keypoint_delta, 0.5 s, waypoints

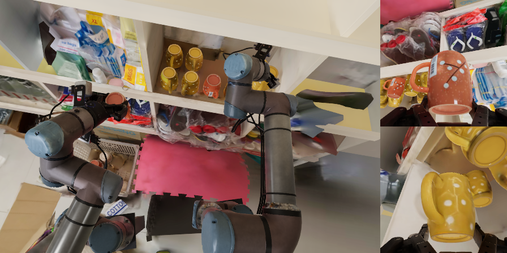R 375 715 502, 66 64 39, -50 0 86, 73. L -206 698 352, 31 64 70, -91 -1 41, 64. Camera 920, 7 94 35, 100 -7 0

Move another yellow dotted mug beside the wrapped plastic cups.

R503507497480500533521500464 L500500500537500483463500517
